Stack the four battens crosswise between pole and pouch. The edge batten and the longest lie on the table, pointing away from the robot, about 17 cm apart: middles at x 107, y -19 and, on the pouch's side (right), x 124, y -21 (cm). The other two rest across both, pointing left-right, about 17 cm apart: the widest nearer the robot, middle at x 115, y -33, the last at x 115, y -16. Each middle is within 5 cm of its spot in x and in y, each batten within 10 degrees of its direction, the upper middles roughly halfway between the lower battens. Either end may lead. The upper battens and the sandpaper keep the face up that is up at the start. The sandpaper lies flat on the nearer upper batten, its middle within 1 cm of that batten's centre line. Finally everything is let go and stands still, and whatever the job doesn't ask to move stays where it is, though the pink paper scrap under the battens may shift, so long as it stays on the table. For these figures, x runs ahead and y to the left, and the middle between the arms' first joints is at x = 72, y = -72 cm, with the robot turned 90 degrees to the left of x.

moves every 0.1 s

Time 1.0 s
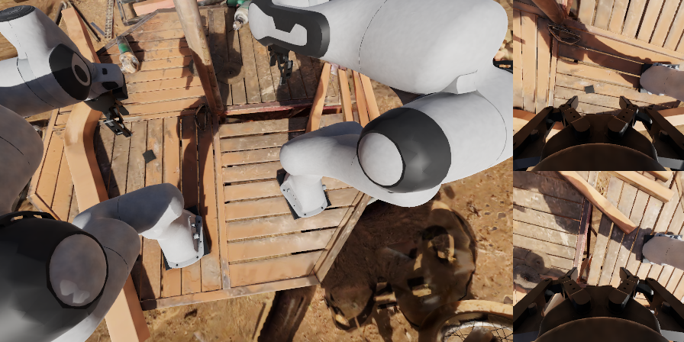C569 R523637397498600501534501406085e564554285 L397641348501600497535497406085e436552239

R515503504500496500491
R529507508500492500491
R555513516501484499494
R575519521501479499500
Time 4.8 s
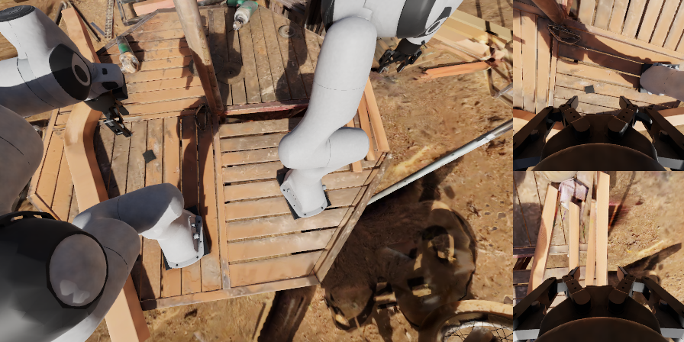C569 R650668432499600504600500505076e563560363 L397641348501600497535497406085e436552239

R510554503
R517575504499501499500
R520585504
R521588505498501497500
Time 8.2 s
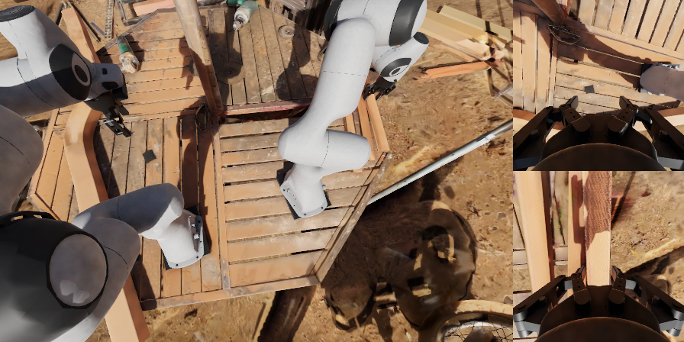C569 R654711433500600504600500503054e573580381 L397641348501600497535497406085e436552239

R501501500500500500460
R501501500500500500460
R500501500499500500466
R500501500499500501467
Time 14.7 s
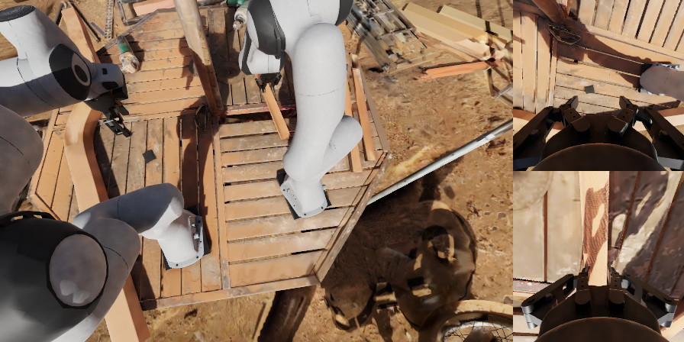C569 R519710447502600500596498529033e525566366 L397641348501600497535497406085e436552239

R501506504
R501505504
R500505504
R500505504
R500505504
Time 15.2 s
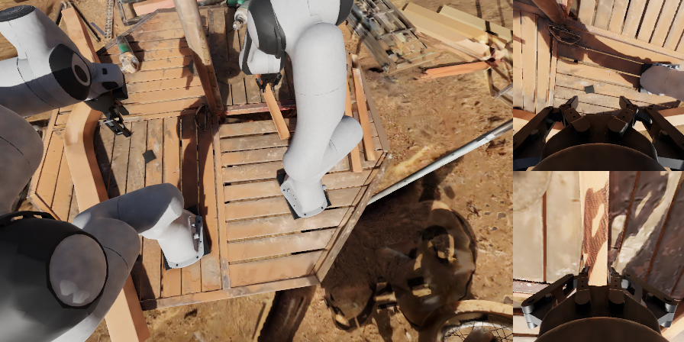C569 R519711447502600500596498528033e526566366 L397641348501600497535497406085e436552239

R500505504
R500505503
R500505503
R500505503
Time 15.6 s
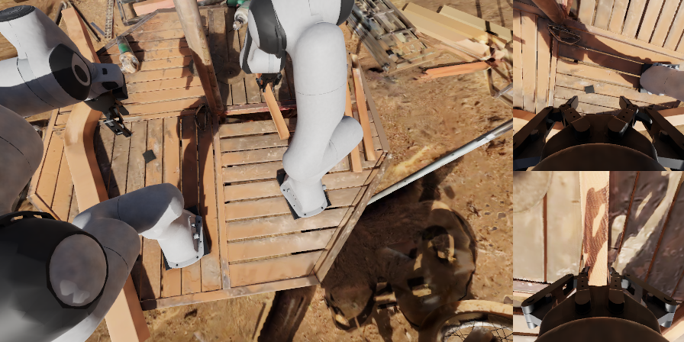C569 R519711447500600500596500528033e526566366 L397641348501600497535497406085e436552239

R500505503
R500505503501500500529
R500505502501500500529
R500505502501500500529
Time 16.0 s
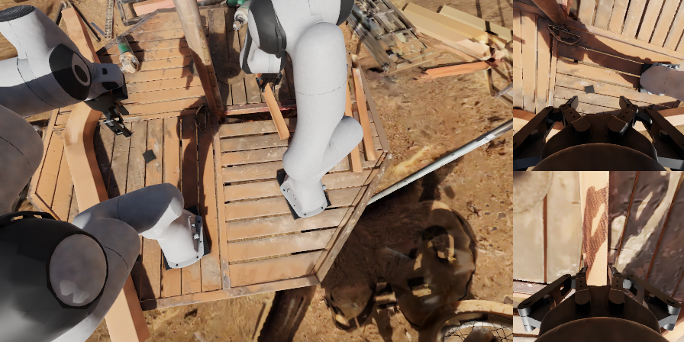C569 R519711448500600501596500528045e526566366 L397641348501600497535497406085e436552239

R500504501500500500521
R500489499500500500512
R500472499
R507447496
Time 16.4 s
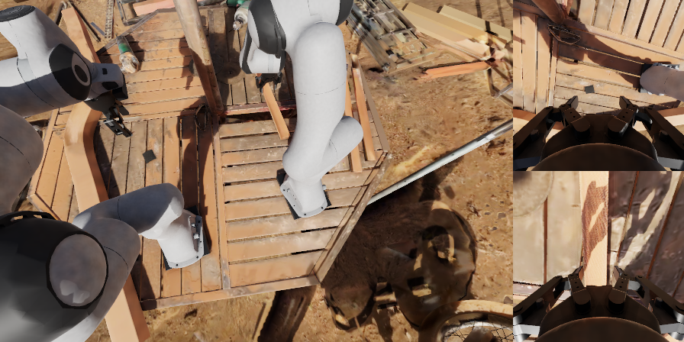C569 R519710449500600502596499528062e527565366 L397641348501600497535497406085e436552239

R515425491
R540425482498508500513
R561434473497517500513
R580457465497522500511
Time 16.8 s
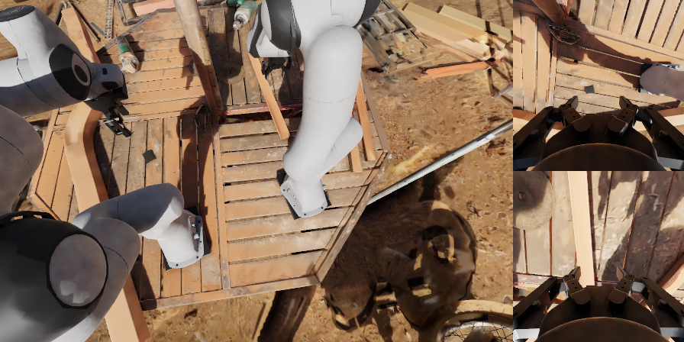C569 R530691451500600504598499521075e534558357 L397641348501600497535497406085e436552239

R588476461497524500500
R590489461497524500500
R588493462497524500500
R584494466497523500500
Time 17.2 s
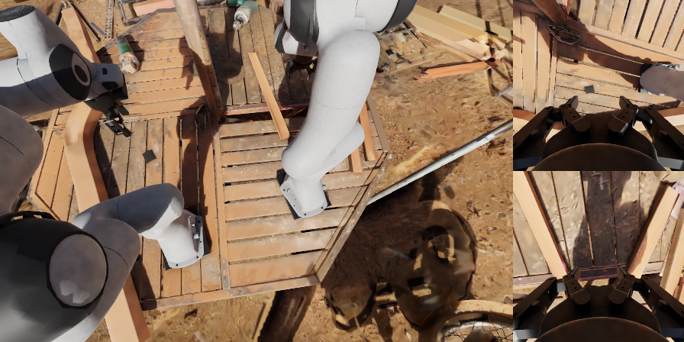C569 R559688444500600502600500498075e544553352 L397641348501600497535497406085e436552239

R580493469498523500500
R569492473498520500500
R559493475498518500500
R541493479498514500500
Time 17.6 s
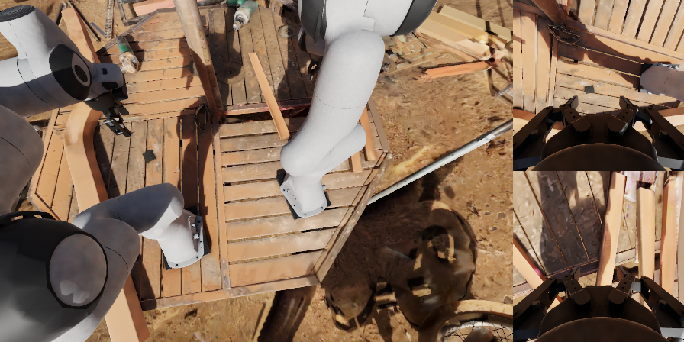C569 R583687439501600502598499479075e550553352 L397641348501600497535497406085e436552239

R527494481498511501500
R511495485498507501500
R501495488498505501500
R495496490498504501500
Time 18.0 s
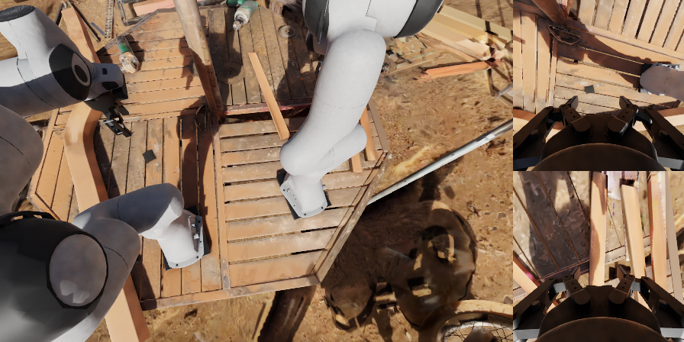C569 R589687438502600502596499473075e552553352 L397641348501600497535497406085e436552239

R494496490498503501500
R494496490498503501500
R494496490498502501500
R494496490
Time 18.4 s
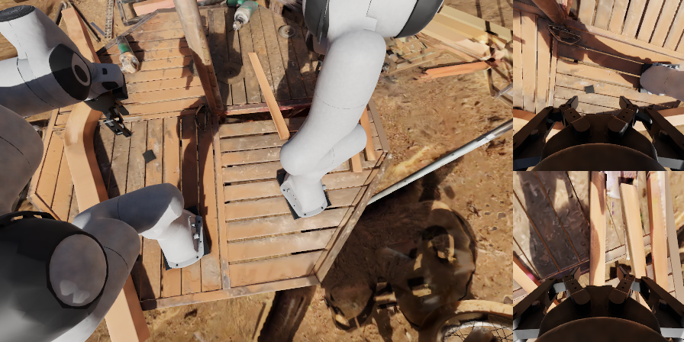C569 R589687437501600502596499471075e552553351 L397641348501600497535497406085e436552239

R495496491
R497497493
R499498495
R501499498
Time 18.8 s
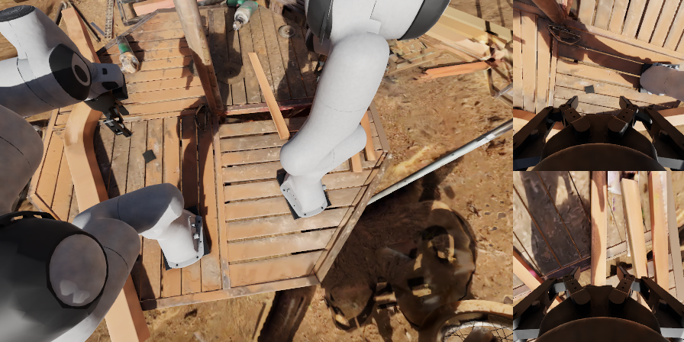C569 R588686435501600501596500471075e552552349 L397641348501600497535497406085e436552239

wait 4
R501501501
R501501501
R501501501
R501501501
R501501501
R501501501
R501501501
R501501501
R501501501
R501501501
R500515496
R498528492
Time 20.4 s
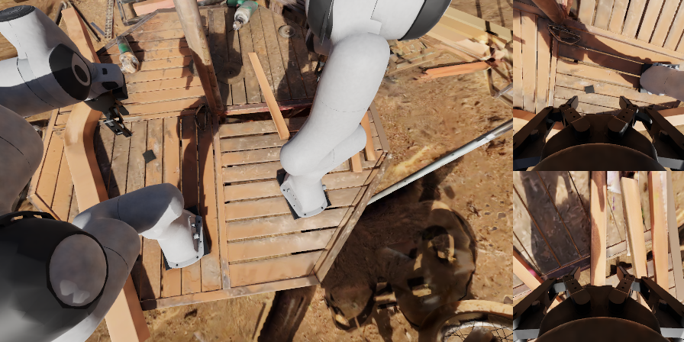C569 R588687434501600500596499471075e552552350 L397641348501600497535497406085e436552239

R497548487500501500500
R495563484
R498564487
R501559490
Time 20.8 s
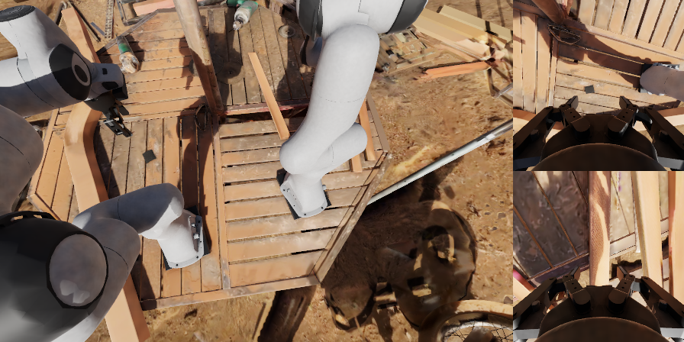C569 R586702430500600499595499470075e550556358 L397641348501600497535497406085e436552239

R503545497
R503532501
R503522505
R503517507503500501500
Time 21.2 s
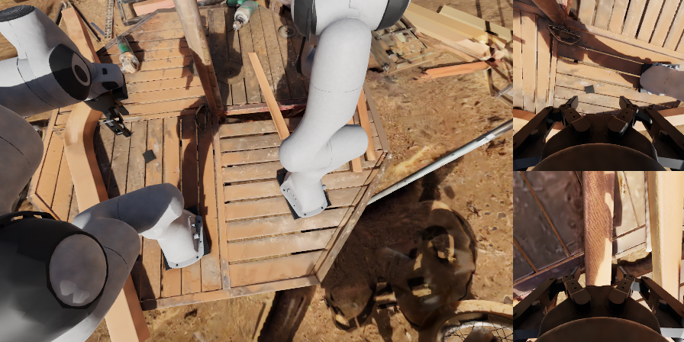C569 R586712428501600498595498470075e549561366 L397641348501600497535497406085e436552239

R502511505503500501500
R501508501503500501500
R501505501503500500460
R501503502503500500460
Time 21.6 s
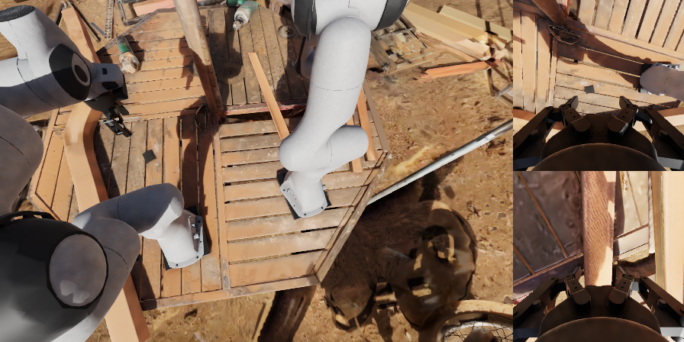C569 R586714428501600498596499470067e549562368 L397641348501600497535497406085e436552239

R501502502503500500460
R501502501503500501460
R501502501503500501460
R501502501503500500460
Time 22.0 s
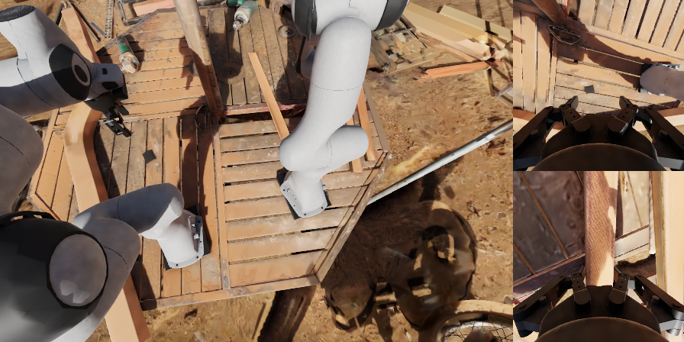C569 R586714428500600499596499471053e549562368 L397641348501600497535497406085e436552239

R501495500502501500460
R501488500
R501477500
R501467500
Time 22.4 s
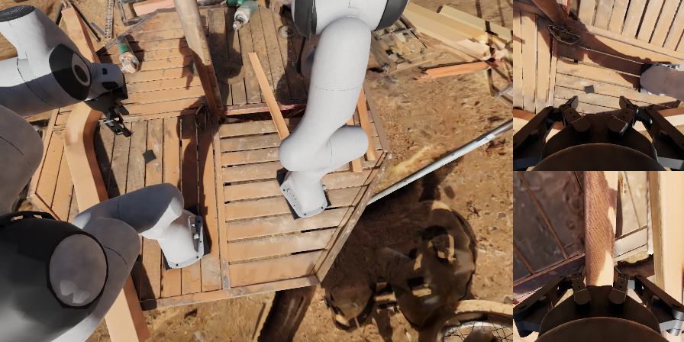C569 R587713428501600499596498471053e549562367 L397641348501600497535497406085e436552239

R499464500
R495464498
R493472496
R493479495
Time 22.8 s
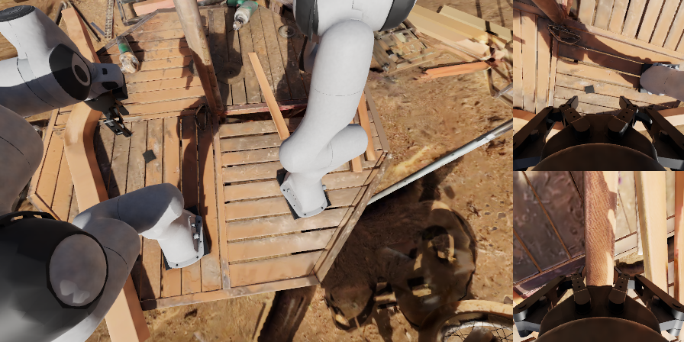C569 R587706430502600500596498471053e549559363 L397641348501600497535497406085e436552239

R493486494
R494489494
R495490495
R495489496
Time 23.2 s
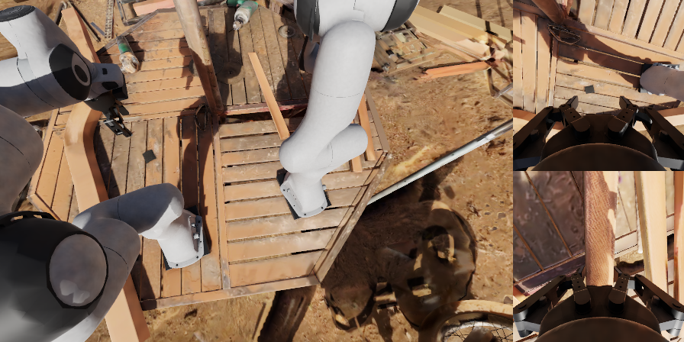C569 R587706429502600500596498471053e549558361 L397641348501600497535497406085e436552239

R496490497
R496491498
R498495499
R499498499
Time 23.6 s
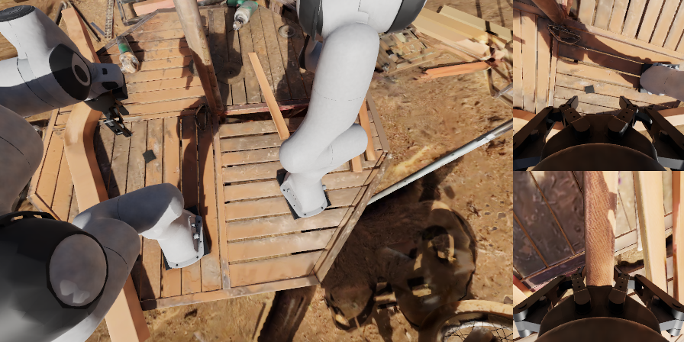C569 R586703428500600501595500470053e550556358 L397641348501600497535497406085e436552239

hold
R501502500
R501503501
R501502502
R501502502
R501502502
R502502502
R502502502
R502502502
R502502502
R502502502
R502502502
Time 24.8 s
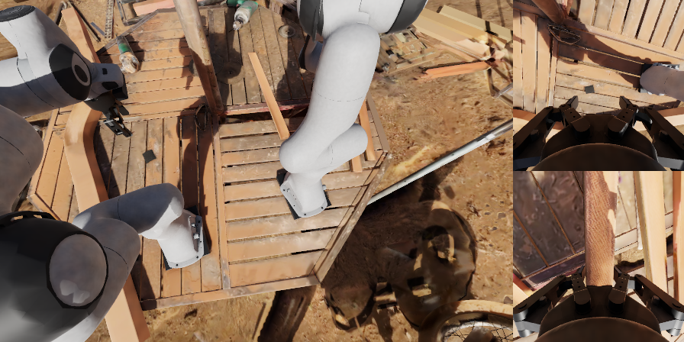C569 R586703428500600500595500470053e550556358 L397641348501600497535497406085e436552239

R501501502
R501501502
hold
hold
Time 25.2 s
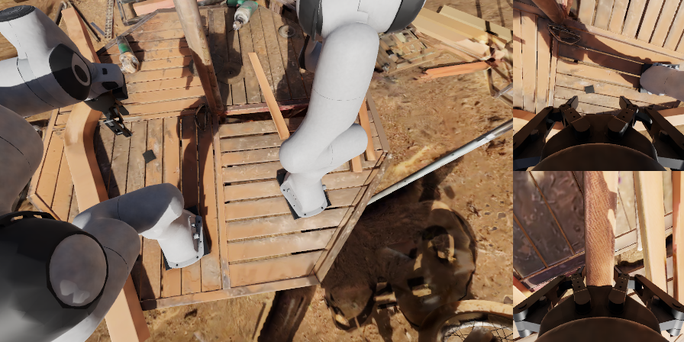C569 R586703428500600500595500470053e550556359 L397641348501600497535497406085e436552239

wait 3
R513499492500495500490
R526498484500490500490
R542501473500483500490
R553504465500478501490
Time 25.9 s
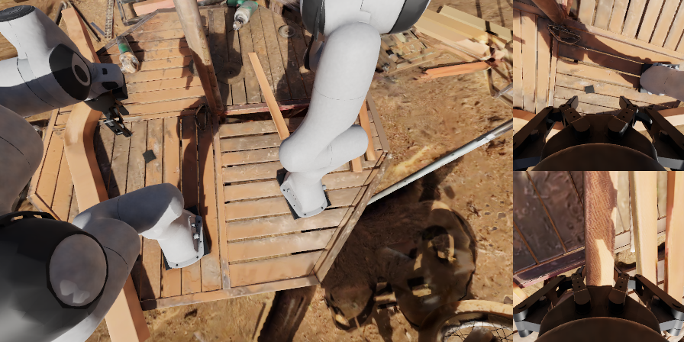C569 R593703425501600500598499478053e553556359 L397641348501600497535497406085e436552239

R544513468501482501490
R529521476501488501490
R511523488502493500490
R499523496502496500490
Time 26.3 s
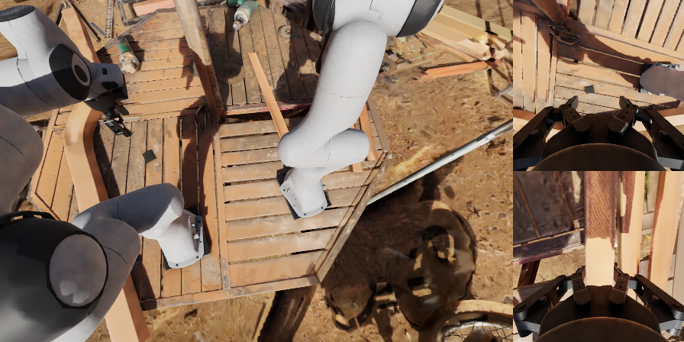C569 R604708418500600499599500489053e558558360 L397641348501600497535497406085e436552239

R495521500502497500490
R496518500
R499512499
R502506499
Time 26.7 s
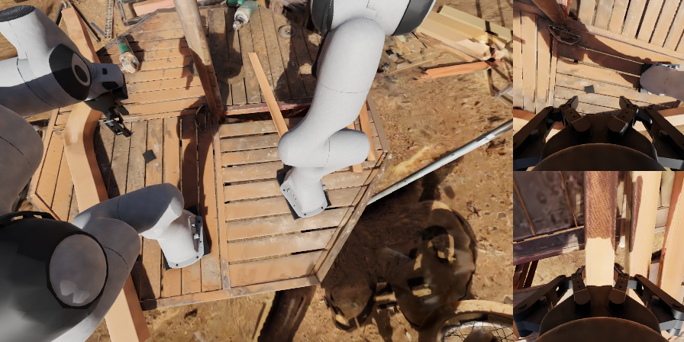C569 R602713417500600499599499490053e558560364 L397641348501600497535497406085e436552239

R503502500
R502500501
R502499501
hold
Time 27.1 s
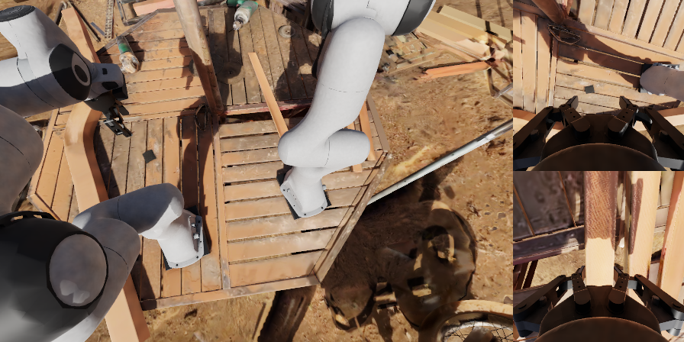C569 R602713417500600500599500490053e559560364 L397641348501600497535497406085e436552239

hold
hold
hold
R499500499500499500517
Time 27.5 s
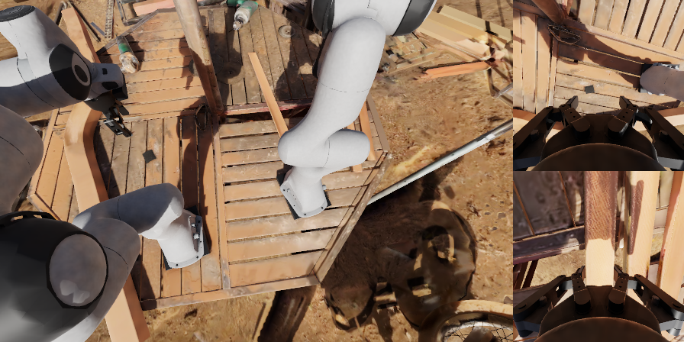C569 R603713417500600501600500491053e559560364 L397641348501600497535497406085e436552239

R499500499500500500517
R499500499500500500517
R499500499499500500511
R498485498
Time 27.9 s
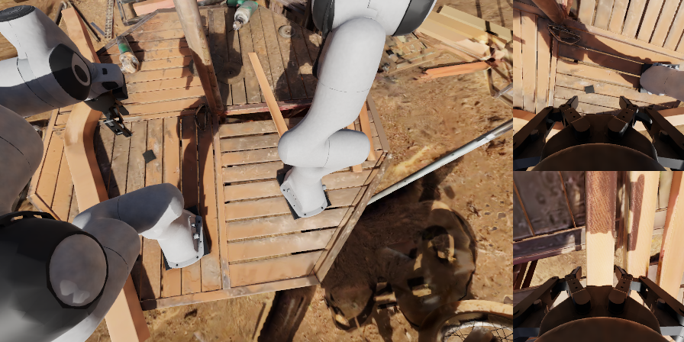C569 R603713418501600501600500491070e559560364 L397641348501600497535497406085e436552239

R498470497
R504445498
R508426498
R528431504
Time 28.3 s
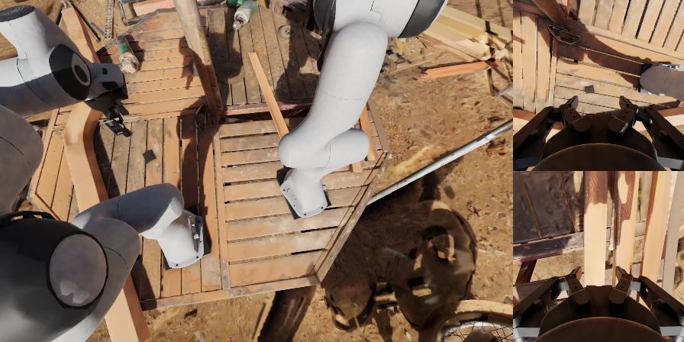C569 R607700420502600501600498493070e558556357 L397641348501600497535497406085e436552239

R547443511499501503500
R566466516
R580485520496499500500
R577499521495498499500
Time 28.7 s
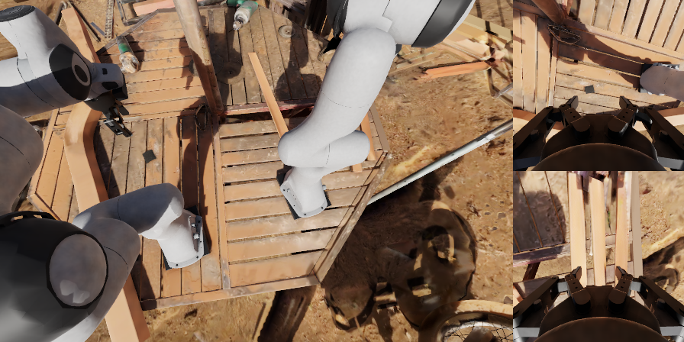C569 R625686425500600505600500492070e562553351 L397641348501600497535497406085e436552239

R569509522494498500500
R551514520494498500500
R537514518495499501500
R522513512495499501500
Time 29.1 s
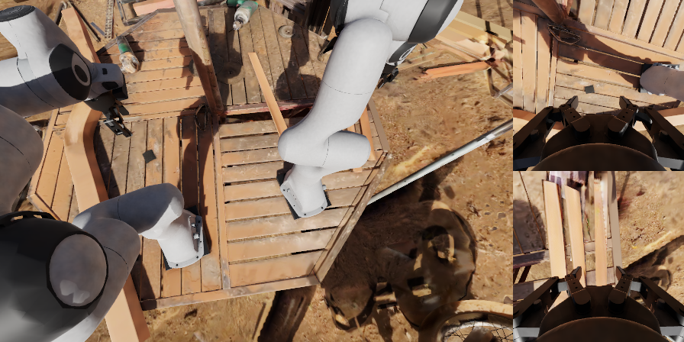C569 R641686430501600503600499494070e567559360 L397641348501600497535497406085e436552239

R511509507496500501500
R505507503496500501500
R501505500497500502500
R500504499497500502500
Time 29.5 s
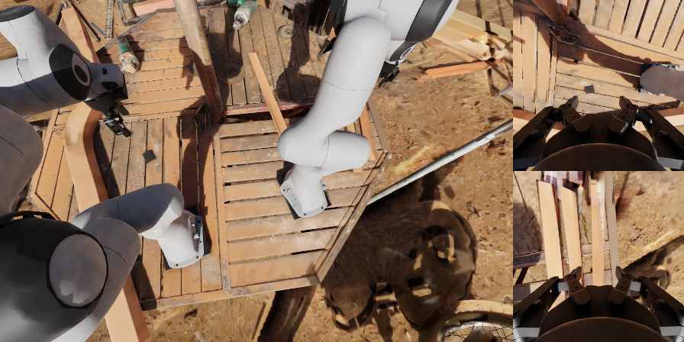C569 R642688431501600502600499494070e568561363 L397641348501600497535497406085e436552239

R501504498497500502500
R502504499
R502503499
R501502500
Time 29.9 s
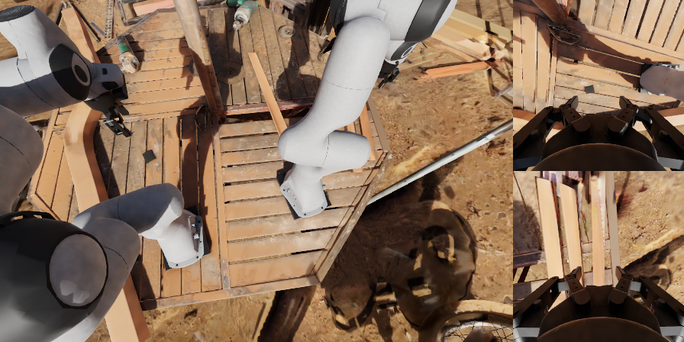C569 R642688431500600500600500494070e568562364 L397641348501600497535497406085e436552239

R501501500
hold
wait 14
R500512501
R501525502
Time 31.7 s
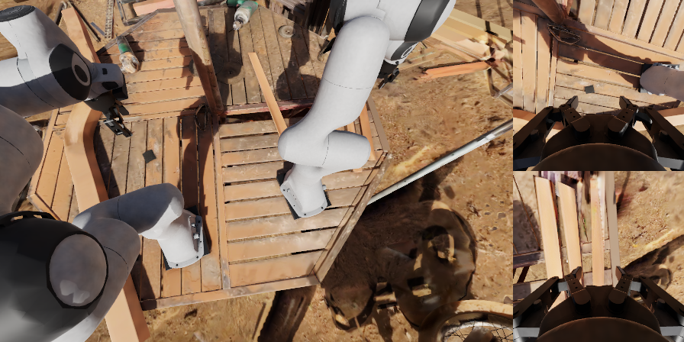C569 R643689431499600500600501494070e569563365 L397641348501600497535497406085e436552239

R502543503
R505559505
R507561505
R508556506
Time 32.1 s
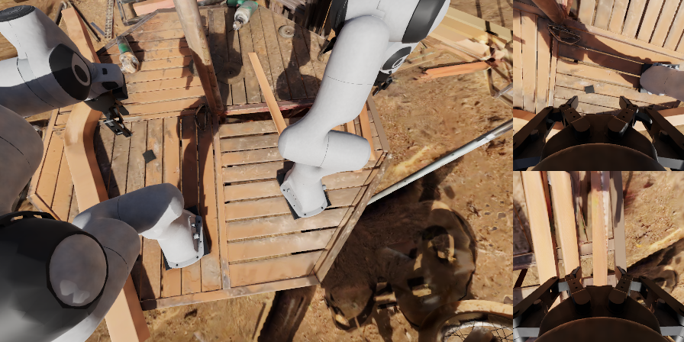C569 R642702430498600499600502494070e571568370 L397641348501600497535497406085e436552239

R508543507501499497500
R508531509501499497500
R507523509502500497500
R507520508
